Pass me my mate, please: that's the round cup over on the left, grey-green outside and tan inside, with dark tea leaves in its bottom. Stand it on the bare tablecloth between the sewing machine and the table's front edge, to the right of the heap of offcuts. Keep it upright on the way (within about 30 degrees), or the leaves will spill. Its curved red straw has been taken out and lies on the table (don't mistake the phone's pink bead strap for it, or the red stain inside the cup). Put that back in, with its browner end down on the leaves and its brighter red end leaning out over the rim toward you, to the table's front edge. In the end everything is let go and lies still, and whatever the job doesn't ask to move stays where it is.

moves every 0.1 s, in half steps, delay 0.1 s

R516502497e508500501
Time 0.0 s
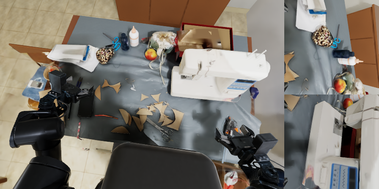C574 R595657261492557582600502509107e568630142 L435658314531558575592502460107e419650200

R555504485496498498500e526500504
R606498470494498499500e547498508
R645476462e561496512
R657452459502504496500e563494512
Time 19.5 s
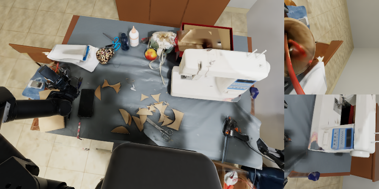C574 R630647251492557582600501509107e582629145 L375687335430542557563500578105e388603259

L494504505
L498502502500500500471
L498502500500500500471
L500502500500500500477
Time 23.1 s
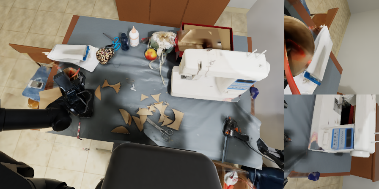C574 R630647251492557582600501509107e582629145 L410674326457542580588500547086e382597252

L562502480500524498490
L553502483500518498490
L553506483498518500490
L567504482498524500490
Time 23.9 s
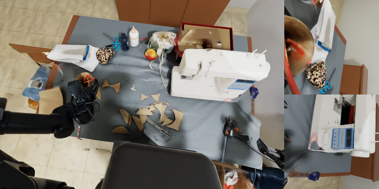C574 R630647251492557582600501509107e582629145 L432673320480542589598501521086e382599252

L553504483498518498490
L564502480498524500490
L555500483500520498490
L557502483500520498490
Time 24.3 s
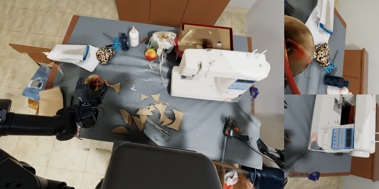C574 R630647251492557582600501509107e582629145 L444673317495542591600500505086e383601252

L564502480500522500490
L557502483498520500490
L557502483498520498490
L565500482500524498490e506514503
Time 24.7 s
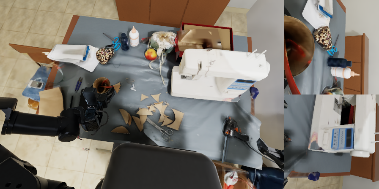C574 R630647251492557582600501509107e582629145 L454674314506542590600501493086e384602254

L557498485500520500490e506514501
L555500483500518500490
L568500480500524498490
L557500483500520498490
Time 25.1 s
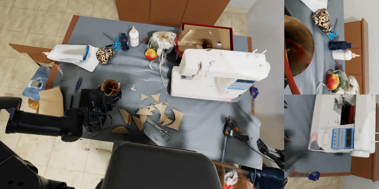C574 R630647251492557582600501509107e582629145 L468674310522542588597500475086e386604256

L555500485500518500490
L567500482500524500490
L559496484500520498490
L555496485500520498490e511512507
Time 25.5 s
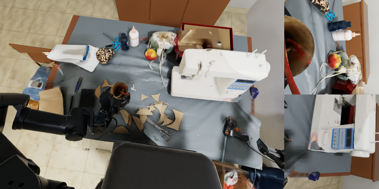C574 R630647251492557582600501509107e582629145 L479674307533542584593501463086e389605259

L566498480500524500490e513514509
L555498483500518498490
L559498482498520498490
L566500480498524500490
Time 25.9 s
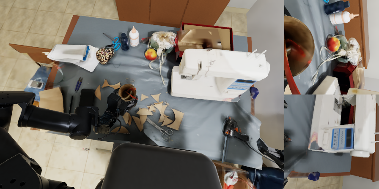C574 R630647251492557582600501509107e582629145 L490674303546543578586500449086e392607262

L555496487500520498490
L555496485502520498490
L565500482502524500490
L557498485500522500490
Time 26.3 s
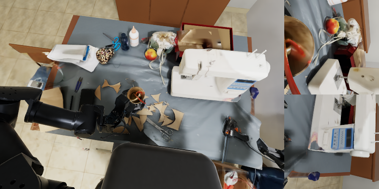C574 R630647251492557582600501509107e582629145 L500674299556543571578500438086e395608265

L553496487500522500490e515510511
L563498484500526500490e521514512
L555498485500520498490
L555500483500520498490
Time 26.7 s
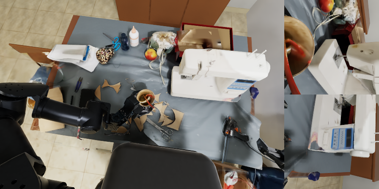C574 R630647251492557582600501509107e582629145 L513673296568542559565500424086e400609270

L562502478500526500490
L553496485500522500490
L553496487500518498490
L564500480500520498490
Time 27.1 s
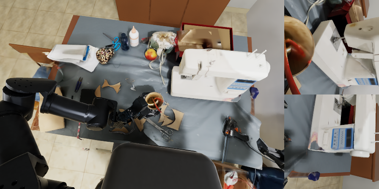C574 R630647251492557582600501509107e582629145 L524674291577543548553500415086e406611274

L555498483502518500490e531516513
L553496485502514500490e531520509
L562500478500510498490
L556500477498510498490
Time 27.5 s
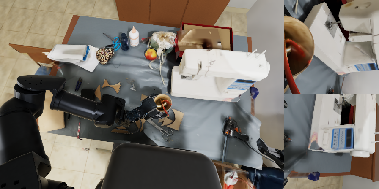C574 R630647251492557582600501509107e582629145 L534674288581543540544501410086e412613276

L554502477498510500490
L562502476500512500490
L554496479500510498490
L552500479498510498490e538522502
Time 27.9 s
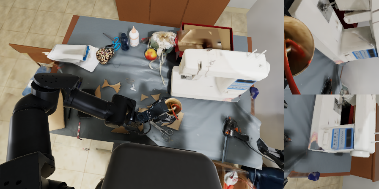C574 R630647251492557582600501509107e582629145 L545674283584542534537501407086e421616280

L562504472498512500490e544526502
L554498475498510498490
L554498475500512498490
L560504472500514500490
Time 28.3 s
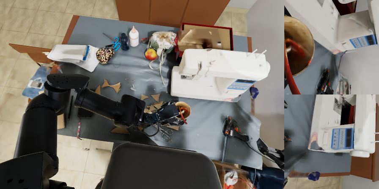C574 R630647251492557582600501509107e582629145 L555674279586543527530501405086e429619281

L554500473498512498490
L554500475498512498490
L559504470498514500490
L552498473500512500490e539520492
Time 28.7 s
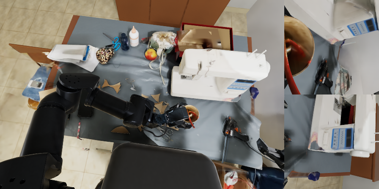C574 R630647251492557582600501509107e582629145 L566675273588543519521500402086e439621281

L552498475500510500490e539524488
L561502470498512498490
L554498471498512498490
L552506475498514498490
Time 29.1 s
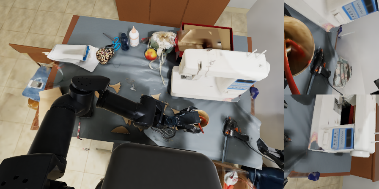C574 R630647251492557582600501509107e582629145 L576676268590543511512501401086e448624280

L556510475500516500490
L550508475500514498490e540522480
L531520483500508498490e522534474
L517532492
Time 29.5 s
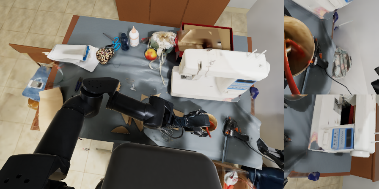C574 R630647251492557582600501509107e582629145 L585678263591542502501502400086e456626278

L513532491
L513524491
L509520491
L507516491e502524478
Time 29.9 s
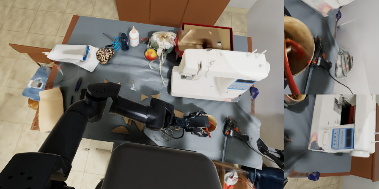C574 R630647251492557582600501509107e582629145 L588684263591542502502501400086e458630274

L505512493e500524478
L504510496
L502512498
L502510498
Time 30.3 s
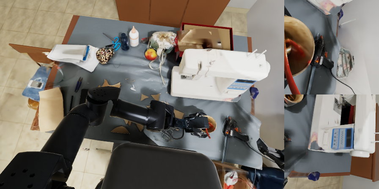C574 R630647251492557582600501509107e582629145 L588686262590543502502501400086e458633272

L504510496
L504508496e499514486
L501506494e499512488
L497506494
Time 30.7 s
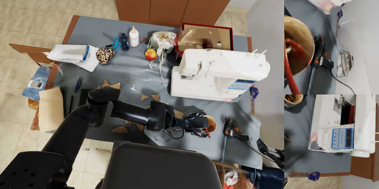C574 R630647251492557582600501509107e582629145 L589687262591541502501501400086e458634271

L498506496
L498506496
L498506496
L498506496
L498506496
L498506498
L498506498
L498506498
L498504498
L498504498
L498504498
L498504498
L498504498
L498504498498500502521
L498504498498500502521
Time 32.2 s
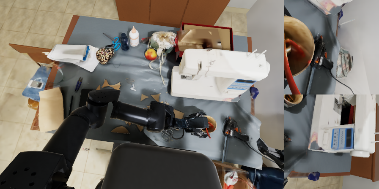C574 R630647251492557582600501509107e582629145 L588688262590543501502500400088e458635270

L502496500500500500517
L504490504502500498506
L504492504
L504492504
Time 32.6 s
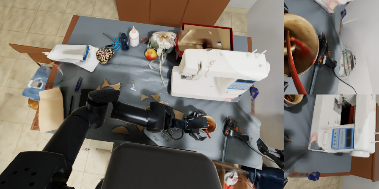C574 R630647251492557582600501509107e582629145 L588689261590543501501500400106e458635270

L504494502
L492488503
L482484502
L466476501
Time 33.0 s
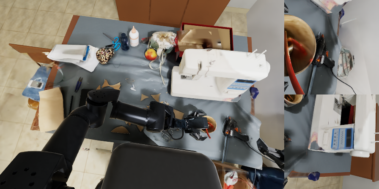C574 R630647251492557582600501509107e582629145 L588687261591542501501500400106e457634271

L456468500
L450464501e442498507
L450464503e442498503
L452464499
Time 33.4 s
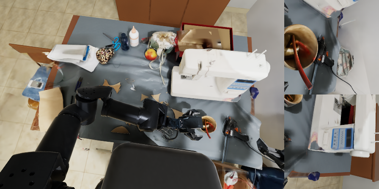C574 R630647251492557582600501509107e582629145 L579680262590543501501501400106e448633273

L451464497
L472478501
L490492503
hold
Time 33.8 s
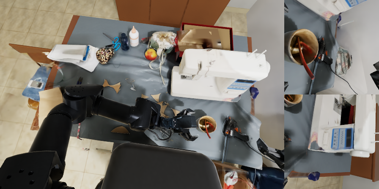C574 R630647251492557582600501509107e582629145 L572675261591542501501500400106e440631274

hold
hold
hold
hold
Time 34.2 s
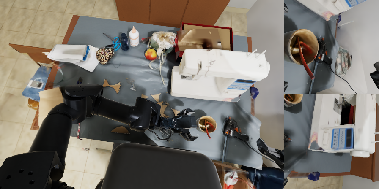C574 R630647251492557582600501509107e582629145 L572675261591542501501500400106e440631274

hold
hold
hold
hold
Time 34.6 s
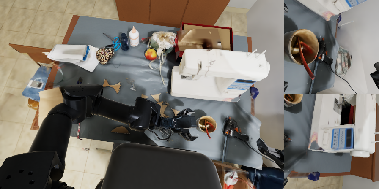C574 R630647251492557582600501509107e582629145 L572675261590543501501500400106e440631274

hold
hold
hold
hold
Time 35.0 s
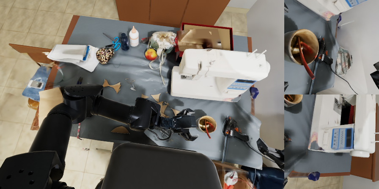C574 R630647251492557582600501509107e582629145 L572675261590543501501500400106e440631274

done
